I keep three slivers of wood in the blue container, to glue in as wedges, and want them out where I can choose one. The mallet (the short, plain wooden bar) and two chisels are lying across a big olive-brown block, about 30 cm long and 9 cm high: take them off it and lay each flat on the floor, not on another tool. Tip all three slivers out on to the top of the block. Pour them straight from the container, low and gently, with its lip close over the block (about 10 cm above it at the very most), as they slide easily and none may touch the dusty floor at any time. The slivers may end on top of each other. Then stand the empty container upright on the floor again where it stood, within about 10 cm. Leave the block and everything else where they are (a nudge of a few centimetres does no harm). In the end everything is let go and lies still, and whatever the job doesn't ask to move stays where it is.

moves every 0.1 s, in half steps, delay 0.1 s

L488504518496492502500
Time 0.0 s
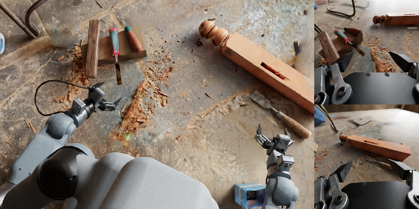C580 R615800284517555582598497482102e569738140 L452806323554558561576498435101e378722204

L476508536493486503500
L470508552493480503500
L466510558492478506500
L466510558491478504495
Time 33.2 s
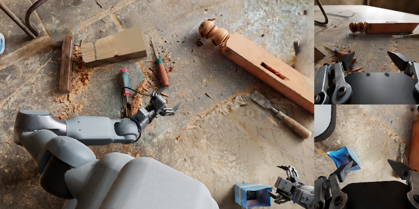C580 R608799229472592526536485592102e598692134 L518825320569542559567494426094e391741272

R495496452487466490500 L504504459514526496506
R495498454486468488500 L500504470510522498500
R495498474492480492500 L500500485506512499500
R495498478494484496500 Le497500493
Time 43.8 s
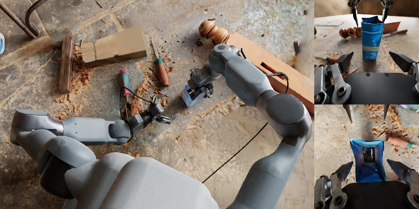C580 R541819326484598490448500585099e585690270 L519825313580534550553501415101e390740272

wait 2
R505470502 L517508510
R509442505 L534514518
R514422507 L540516526
R516422502 L534516529
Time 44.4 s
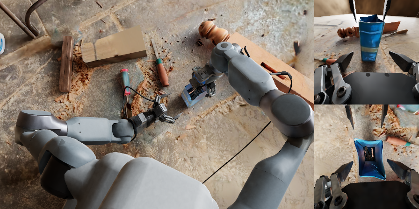C580 R542815326484598490448501585099e587688269 L522826313580534549552500415101e392742272

R515430495 L529516527
R518448477 L534516529
R522464456 L540520533
R527480441 L546520535
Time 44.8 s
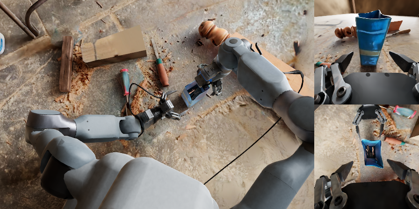C580 R547801323484598490448500585099e594678264 L531830318580534549552500415101e400747273

R526486439e548484455 L546522535
R526488439e546486454 L543522534e547526497
R522486440 L538520532e544524496
R513490464 L519512524
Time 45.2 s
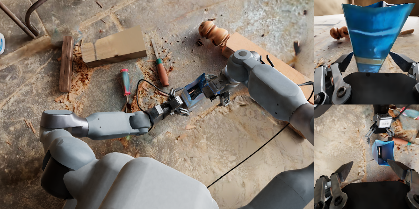C580 R552799311484598490448500585099e603674256 L540834323580534549552500415101e408752274

R512494467 L504506514502500499460
R514494466 L498502505502500499460
R519492463 L499500503500500500463
R512494477 L501500502500500500477
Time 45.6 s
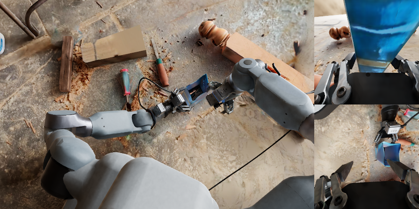C580 R555797304484598490448500585099e608672251 L542835325580534549552500415079e411753274

R508496483 L499500503500500500477
R508496483 L499500503500500500477
R508496483
R507496486
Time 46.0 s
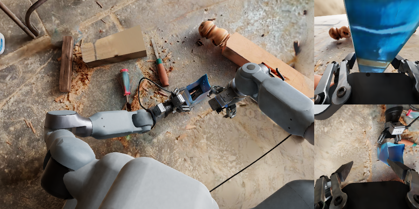C580 R557796300484598490448500585099e610670247 L542835325580534549552500415079e411753274

R507496486
R508498488
R508498488
R506498493
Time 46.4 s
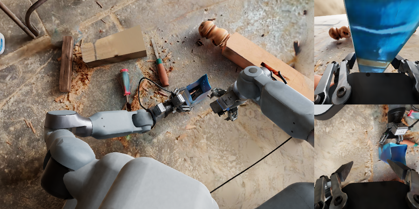C580 R558796298484598490448500585099e611669245 L542835325580534549552500415079e411753274

R503498497
hold
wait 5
L499466503
L499434503
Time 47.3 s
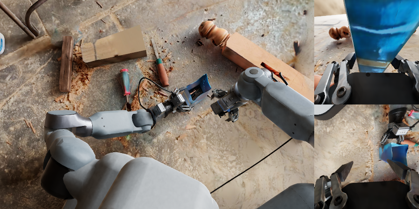C580 R559796297484598490448500585099e612669244 L542835325580534549552500415079e410753274

L497402514496490491490
L496392521491480484490
L489422531488474481490
L487454536486472478490e495514463
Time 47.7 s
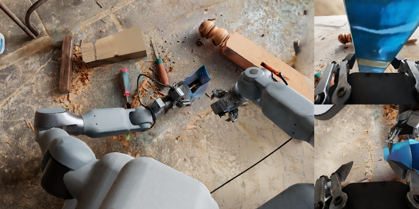C580 R559796297484598490448500585099e612669244 L539818330577532556560494420079e404750274

L480478539486470478490e506520458
L478484540484468479490
L477484543485470480490
L480482544485470480490
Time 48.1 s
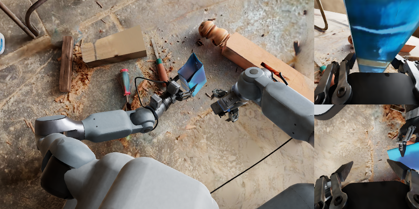C580 R559796297484598490448500585099e612669244 L535813339568528568573476437079e405752268

L480482544485470480490
L481480541486470478490
L479480542486468478490
L479482542485468480490
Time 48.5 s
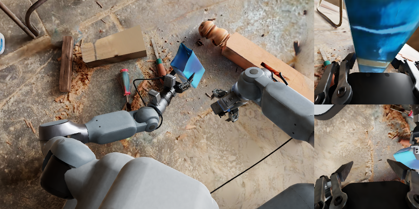C580 R559796297484598490448500585099e612669244 L531810348556527579581459457079e408755264

L480482544485470480490
L480480544486470478490e534520468
L480480544486470478490e540522465
L477484543484468479490
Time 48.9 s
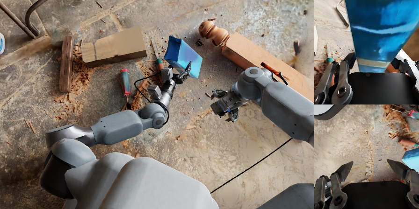C580 R559796297484598490448500585099e612669244 L527807357542529586580444480079e414759259

L476482545485468480490
L480478545487470480490
L481474547488470477490
L479476548486468478490
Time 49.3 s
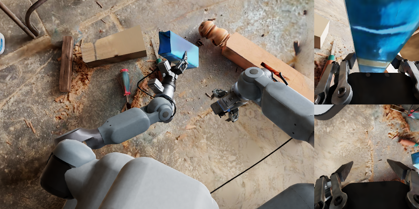C580 R559796297484598490448500585099e612669244 L522805364528534590575434501079e421762256

L479480546485468480490
L479478548487468480490
L479478548487470480490
L479480546487470480490
